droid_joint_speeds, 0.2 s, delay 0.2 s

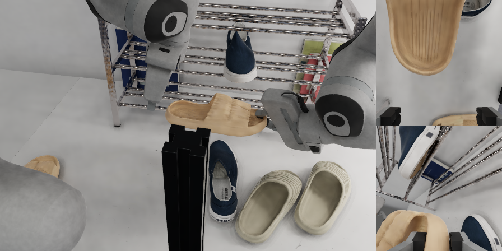R joints 24 6 -9 -150 124 126 -46, 445 -78 189, 45 82 -35, 19 -47 -86, 22. L joints -10 -7 -9 -140 11 120 106, 408 188 253, -14 24 -96, -99 -8 13, 77. Camera -225 4 704, 76 12 -64, 16 -99 0

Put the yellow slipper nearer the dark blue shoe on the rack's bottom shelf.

[-0.01, 0.01, 0.00, 0.00, 0.01, -0.04, 0.00, 1.00, 0.00, 0.00, 0.00, 0.00, 0.00, 0.00, 0.00, 0.00]
